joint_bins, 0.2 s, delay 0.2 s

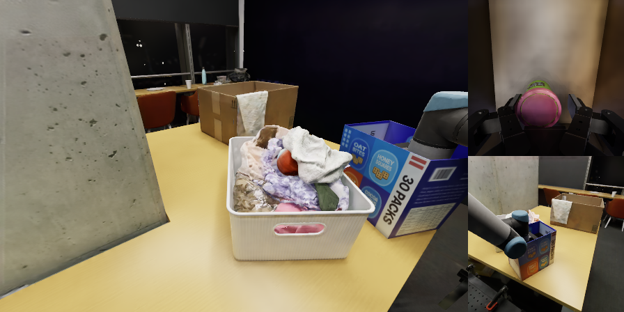R joints -214 -64 117 -143 -90 -4, 505 -180 47, 0 0 -100, -49 -87 0, 59. Camera 520 431 425, 66 -59 -47, -68 -74 -2

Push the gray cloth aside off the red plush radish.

128 108 113 162 128 128 178
